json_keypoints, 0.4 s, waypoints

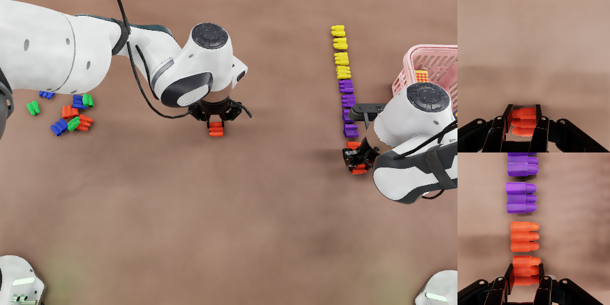R 330 -337 16, 0 0 -100, 5 -100 0, 36. L 446 50 15, 0 0 -100, 4 -100 0, 36. Camera -2 0 892, 38 1 -93, 3 -100 0
{"right": {"points": [329.7, -337.6, 136.3, 328.3, -309.2, 16.4, 330.9, -365.4, 16.3]}, "left": {"points": [446.1, 50.2, 135.5, 446.8, 21.8, 15.5, 444.8, 78.1, 15.4]}}

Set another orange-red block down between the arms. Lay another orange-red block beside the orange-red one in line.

{"right": {"points": [328.0, -335.6, 137.5, 327.8, -325.5, 17.5, 328.5, -345.5, 17.5]}, "left": {"points": [446.1, 50.1, 135.3, 446.3, 40.5, 15.3, 445.7, 60.6, 15.4]}}
